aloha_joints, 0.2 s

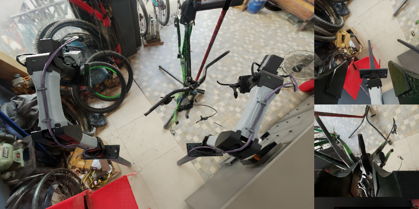R joints -32 74 89 -67 5 59, 269 -454 1318, 49 -40 -77, -86 -8 -51, 27. L joints 11 86 109 -87 6 11, 277 350 1324, 46 -2 -89, -3 -100 1, 87. Camera -138 -6 1908, 45 -3 -89, -3 -100 1
[0.187, 1.500, 1.903, -1.514, 0.107, 0.190, 1.00, -0.550, 1.287, 1.562, -1.168, 0.085, 1.033, 0.31]

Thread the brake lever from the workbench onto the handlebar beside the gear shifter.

[0.187, 1.500, 1.903, -1.514, 0.107, 0.190, 1.00, -0.443, 1.204, 1.502, -1.139, 0.117, 1.025, 0.00]
